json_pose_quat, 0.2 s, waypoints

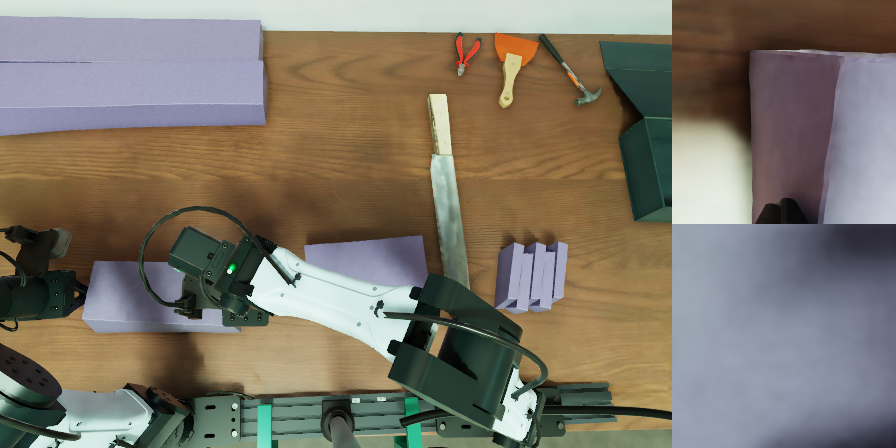R 186 150 47, 0 15 -99, 100 0 0, 23. L 198 406 55, 19 -29 -94, -1 -95 30, 0. Camera 64 30 785, 32 -4 -95, -3 -100 4
{"right": {"position": [0.186, 0.150, 0.047], "rotation": [0.055, -0.706, -0.704, -0.053], "gripper": 0.023}, "left": {"position": [0.198, 0.406, 0.055], "rotation": [0.151, 0.984, 0.011, 0.094], "gripper": 0.000}}

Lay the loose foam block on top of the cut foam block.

{"right": {"position": [0.187, 0.153, 0.056], "rotation": [0.056, -0.707, -0.702, -0.057], "gripper": 0.022}, "left": {"position": [0.194, 0.396, 0.060], "rotation": [0.170, 0.982, 0.015, 0.083]}}
